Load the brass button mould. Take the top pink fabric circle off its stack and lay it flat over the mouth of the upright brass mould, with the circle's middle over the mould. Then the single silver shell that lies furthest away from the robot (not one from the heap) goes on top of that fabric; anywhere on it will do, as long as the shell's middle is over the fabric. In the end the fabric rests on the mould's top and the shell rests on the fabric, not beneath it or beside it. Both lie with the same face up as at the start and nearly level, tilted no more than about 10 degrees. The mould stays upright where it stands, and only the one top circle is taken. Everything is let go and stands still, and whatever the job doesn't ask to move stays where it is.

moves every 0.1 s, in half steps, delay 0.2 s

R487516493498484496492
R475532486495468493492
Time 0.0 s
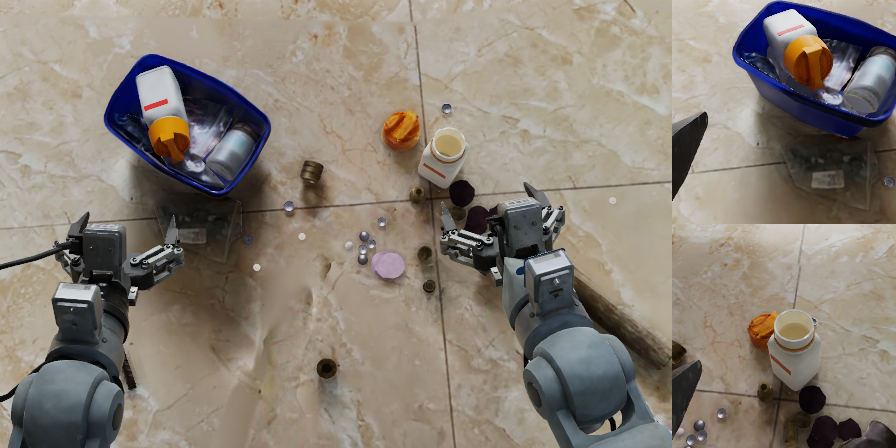C577 R545775326480558579597501525102e595717185 L440777320504560580600500495102e424719170

R475542486493462491488
R477540488495462489491
R477540486495464489488
R475542486493464491491
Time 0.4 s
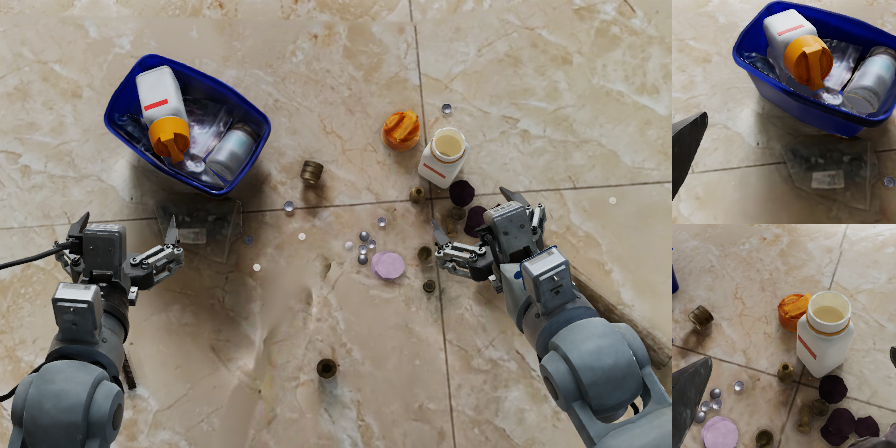C577 R540781324465562570589498545091e604715191 L440777320504560580600500495102e424719170

R475542486493462491488e550482569
R477542488495462489491e543484573
R477544488495462489488
R477544488493462491491
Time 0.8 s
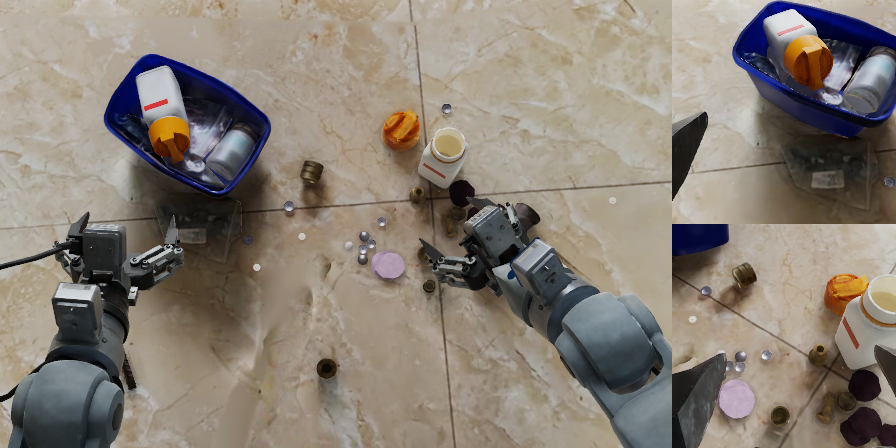C577 R534789320452568556573495568077e613712203 L440777320504560580600500495102e424719170

R481544490493464491488
R481544492495464491491
R481544492495462491488
R483544492495464489491
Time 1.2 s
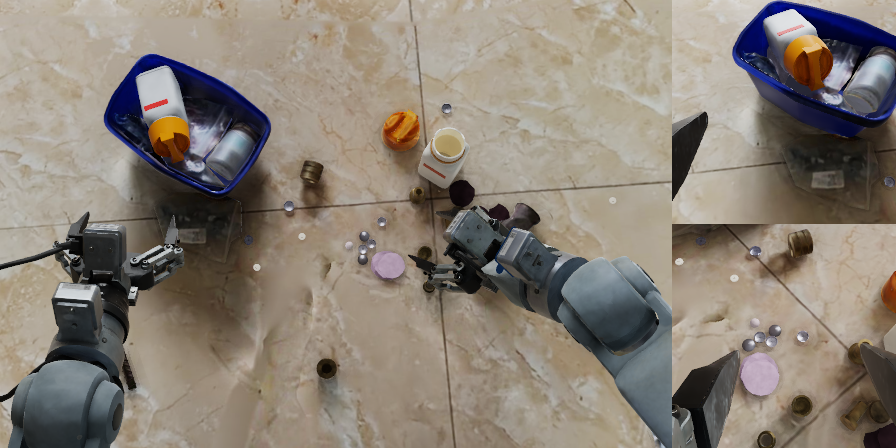C577 R528798317443573538551496586064e617711216 L440777320504560580600500495102e424719170

R484546494495464489492
R481546492495462491500
R484546496495464491500
R488542499495468491500
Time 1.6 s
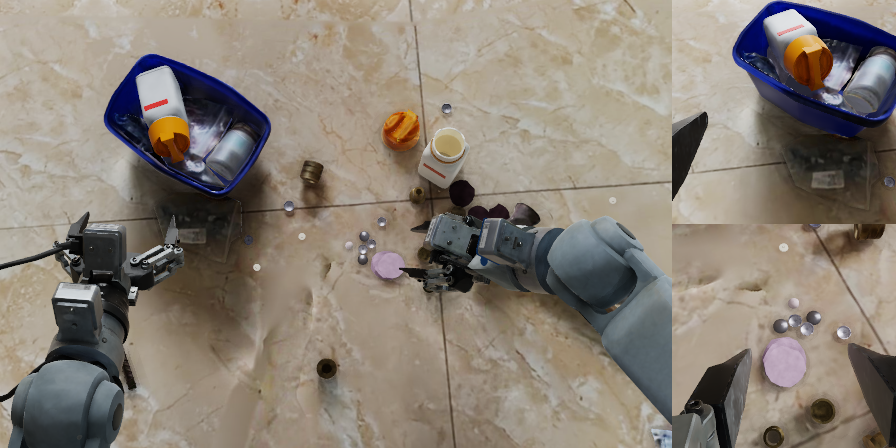C577 R524807314440578518525497597053e615713229 L440777320504560580600500495102e424719170

R494530501497480494500
R496524504498488496500
R496524500498490498500
R496522500498492498500
